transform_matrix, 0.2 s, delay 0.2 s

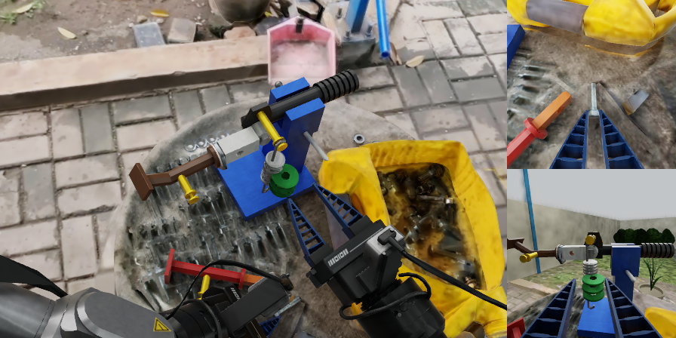R 447 -109 163, 77 62 11, 63 -78 0, 38. L 332 -78 11, 43 -63 -65, -82 -57 0, 14. Camera 94 1 849, 50 -5 -87, 3 -100 7
right matrix: -0.091 0.627 0.774 0.447 -0.068 -0.779 0.623 -0.109 0.993 0.004 0.114 0.163; gripper: 0.038
left matrix: 0.366 -0.823 0.434 0.332 -0.535 -0.568 -0.625 -0.078 0.761 -0.003 -0.649 0.011; gripper: 0.014

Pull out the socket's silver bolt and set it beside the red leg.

right matrix: -0.091 0.627 0.774 0.447 -0.068 -0.779 0.623 -0.109 0.994 0.004 0.113 0.164; gripper: 0.039
left matrix: 0.373 -0.825 0.424 0.329 -0.539 -0.565 -0.624 -0.078 0.755 0.004 -0.656 0.008; gripper: 0.027
